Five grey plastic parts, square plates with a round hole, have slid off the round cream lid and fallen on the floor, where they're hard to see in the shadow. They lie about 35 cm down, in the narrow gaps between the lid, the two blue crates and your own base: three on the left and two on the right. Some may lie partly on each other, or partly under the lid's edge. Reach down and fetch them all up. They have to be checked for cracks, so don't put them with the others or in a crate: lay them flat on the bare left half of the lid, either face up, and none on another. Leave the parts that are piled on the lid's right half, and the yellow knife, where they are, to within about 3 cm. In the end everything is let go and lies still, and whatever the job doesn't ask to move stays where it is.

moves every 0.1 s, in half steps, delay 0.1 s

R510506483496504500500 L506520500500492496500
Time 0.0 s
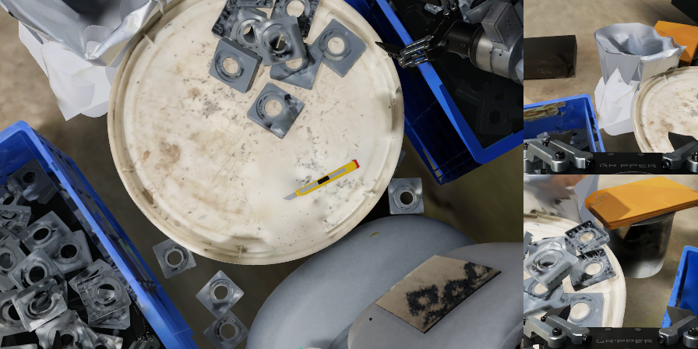C581 R550764358435559548559499581104e641709240 L440726237471557577594500535104e534688124

R518512465491508499500 L514540497499484492500
R525516449488510498500 L525556497499480487500e529478497
R527516444488510496500 L527562498499478486500e524474490
R528516441486510497500e522470457 L535570495496478484500
R529516443487512499500e525466460 L531568496498476484500
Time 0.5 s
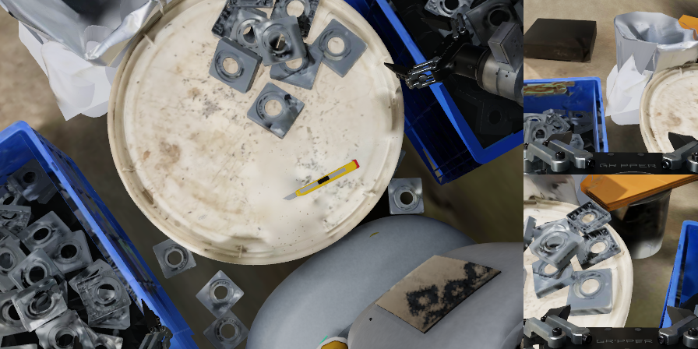C581 R556768348440565547565504576104e641706231 L443737236463560571586494550104e541685125

R530520441488510496500 L531566496500478483500e523494508
R527520438486510497500 L528566500498478484500e508492499
R528518440487512499500 L533570496496480484500
R528518441487512499500e526460468 L534568499498478484500
R530520441486512497500e537454479 L529566497495478483500e510510515
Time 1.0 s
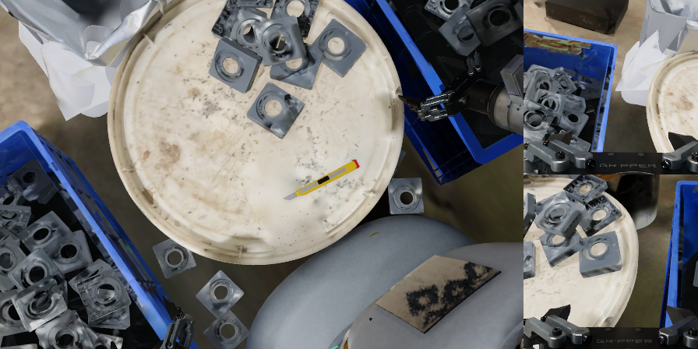C581 R564773333447571545573511567104e644699220 L450754234458567561572484567104e548686130

R528522440485510495500 L529564502497480482500e493510505
R524522437484510498500 L532564500495484483500
R523522439486512497500e518462476 L534566499493484481500
R526524440486514497500e526458485 L532564500492486480500e491524514
R521526438486510497500 L533562502492488480500e477524507
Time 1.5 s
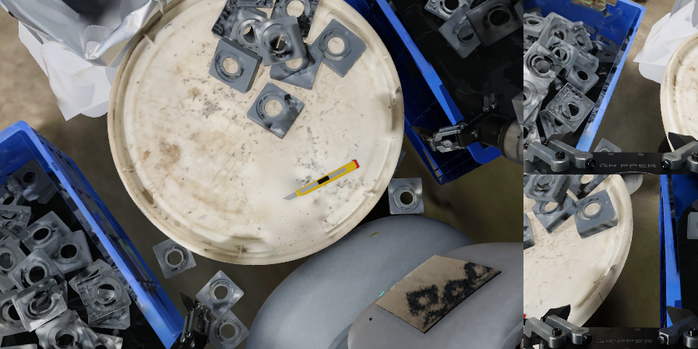C581 R571779319454579542581517556104e649690213 L457770233460577549556478580104e551690135

R521530440486512497500 L536560499489494478500
R519530441484514498500e509474484 L539560500489496478500
R515534440483514496500e516478496 L534558499490496480500e452522489
R514538443484512493500 L540558499490498480500e431516472
R506544446483514496500 L540556497489502483500
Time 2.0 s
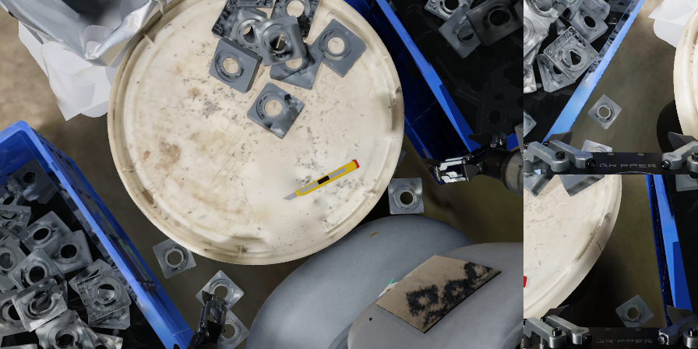C581 R577787304462585536587520544104e651684209 L466786232473588539546476586104e544696136

R507550448483516496500e494504496 L542556498489504483500
R504554455484518493500e499510509 L542558498490506485500e442516491
R501554459484516493500 L542558496489506487500e446516494
R497558465484514493500 L541560494489506487500
R498562468484516493500e480534514 L538560498491506488500
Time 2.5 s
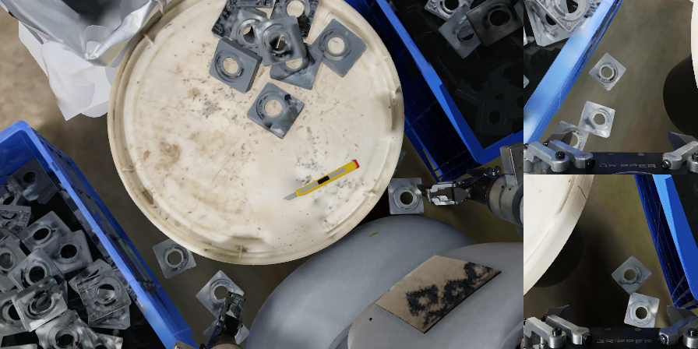C581 R579800293472592528594520527104e647687207 L477800231487594531545478586104e530700134

R496564478486516493500e487538527 L533562496489506489500e454522510
R499566481486512491500 L531564496488508492500e443522508
R496568489486512493500 L519566499488510496500
R494570491486512493500e475546536 L519570503488508496500
R496570495487510490500e485544549 L510570503488508498500e446528526
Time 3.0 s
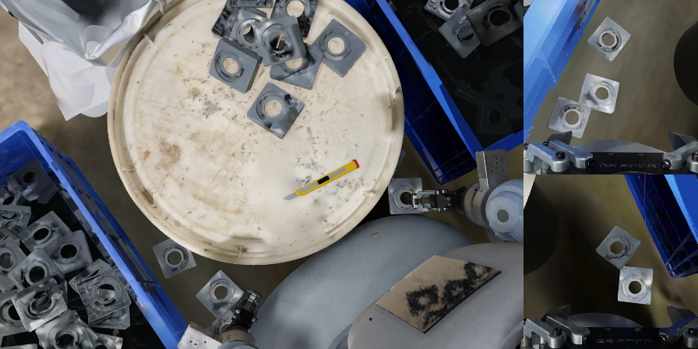C581 R579816288482596519598516512104e639697211 L484816231495597523549483585104e521706138

R497568499487508490500 L507570506489508500500e435526526
R496568500488508492500 L495570504488510503500
R498570501487508490500e476542553 L497570508490510502500
R500570500487506490500e485538564 L491570506493512503500e444524537
R502568506491502488500 L491570506493512505500e433520537
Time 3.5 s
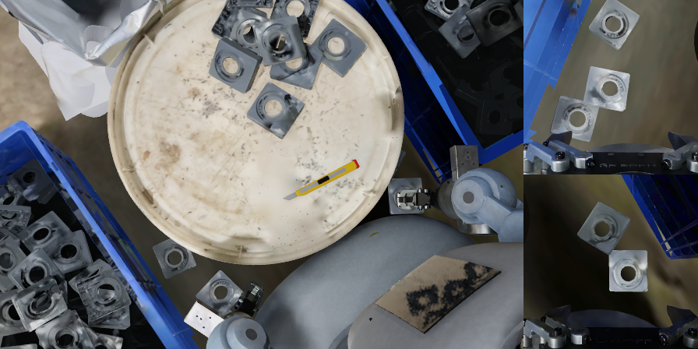C581 R578834287492599509600508503104e633708222 L484833232496599514555490583104e510713146

R503542501493502494500 L489542500493508505500
R499536498494502496500e499514546 L494536502494508502500
R502542499493502494500e503516557 L490542502496510501500e457508526
R506542504494500491500 L490542502497508503500e453508527
R503524501 L488524498497506503500
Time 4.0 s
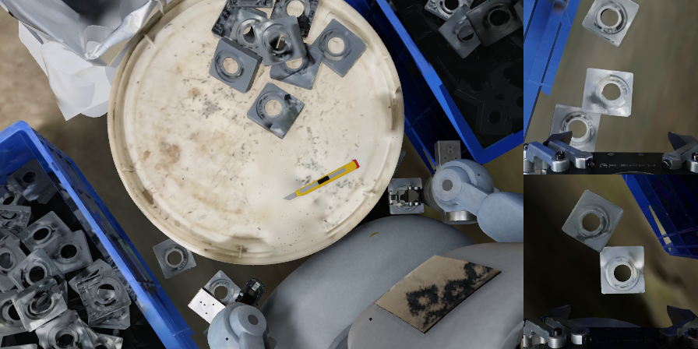C581 R578845288498600504600502500104e631714234 L482845233494599511562495578104e499716153

R499520498e507504538 L497520499498506501500
R499522498497500497500e510504548 L494522500498506501500
R505522502496498495500 L493522499e472502517
R501518504 L494516500499504503500e469500514
R502516499497500499500e506502536 L491514499497506503500
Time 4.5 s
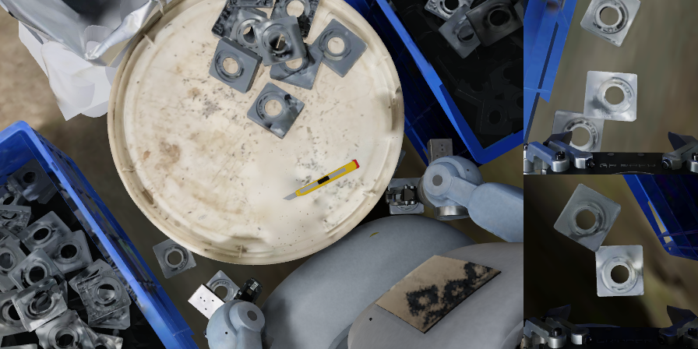C581 R579850289501600501600499500104e630716243 L481850234493599510565497576104e493717157

R502514499e508500542 L495514498
R504512505499498496500 L493514499
R500514500 L498514501501504502500
R500510500 L498510501e480500510
R499504496e505498524 L503504501e481498507
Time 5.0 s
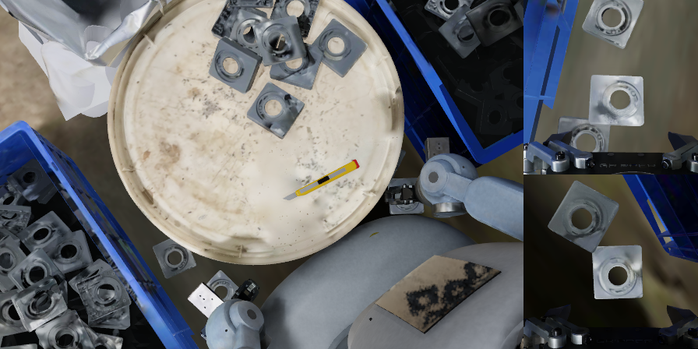C581 R579854289503600500600497500104e630716248 L480853234492599509567498574104e491718160

Re506498521 L496502500
R501500504 L497502497
hold
hold
hold
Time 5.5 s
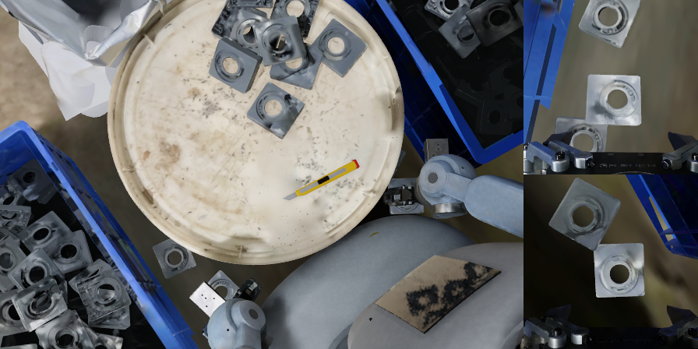C581 R579854288502600499600498500104e630716251 L480854234492599509568499574104e489718161

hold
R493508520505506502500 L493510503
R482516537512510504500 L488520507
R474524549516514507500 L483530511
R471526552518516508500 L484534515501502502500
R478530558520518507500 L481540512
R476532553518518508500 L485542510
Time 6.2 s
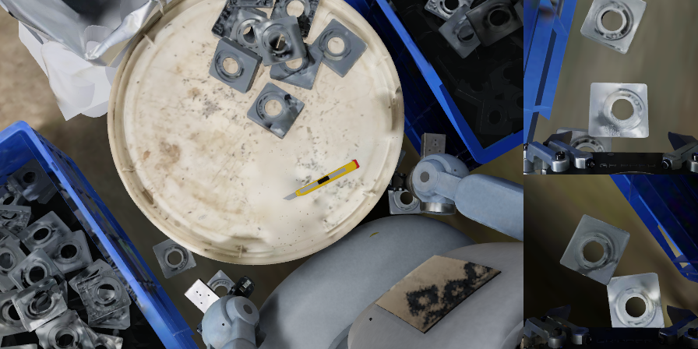C581 R573859300498599513599504489104e625719252 L476860236491599509568499573104e488719166

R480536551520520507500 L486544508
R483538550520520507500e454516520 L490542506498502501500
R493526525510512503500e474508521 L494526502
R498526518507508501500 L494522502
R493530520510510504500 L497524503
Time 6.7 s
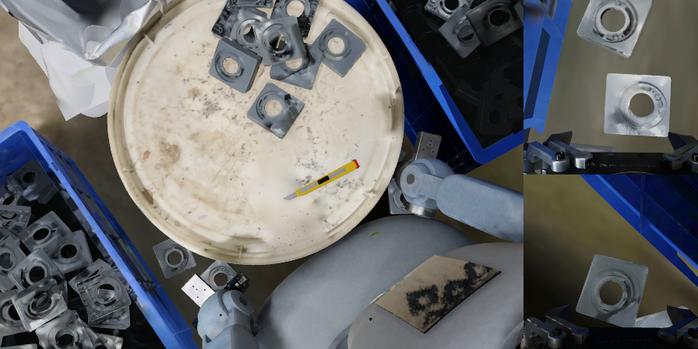C581 R569866312495596529596512476104e615722255 L473869237491599509569500573104e488722177

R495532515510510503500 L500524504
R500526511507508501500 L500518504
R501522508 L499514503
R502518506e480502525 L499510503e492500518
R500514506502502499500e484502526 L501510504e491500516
